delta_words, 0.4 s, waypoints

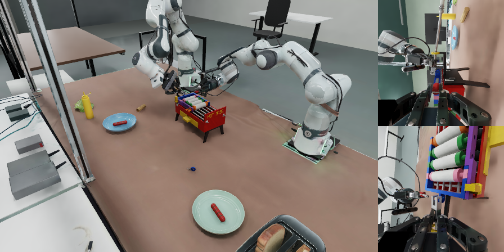R -59 637 1365, 63 70 33, -51 70 -49, 8. L 53 657 1409, -68 0 -73, -2 100 1, 15. Camera 806, 0 55 84, 100 0 0

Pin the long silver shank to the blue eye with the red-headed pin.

R left 1 away 3 tipaway 0 close 8 L left 1 tipaway 0 close 15
